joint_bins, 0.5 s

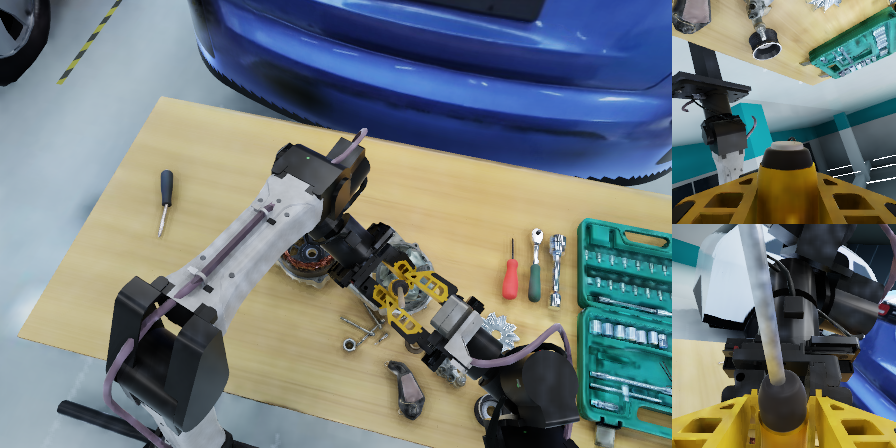R joints 25 67 23 52 -39 -13, 260 6 280, 42 90 11, 84 -44 31, 32. L joints -16 104 92 -80 55 -67, 281 9 227, -24 -78 -58, 83 -47 30, 22. Camera 47 37 824, 46 12 -88, 26 -97 0

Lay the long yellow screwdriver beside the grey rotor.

128 128 129 127 127 129 0 128 129 129 126 126 129 143
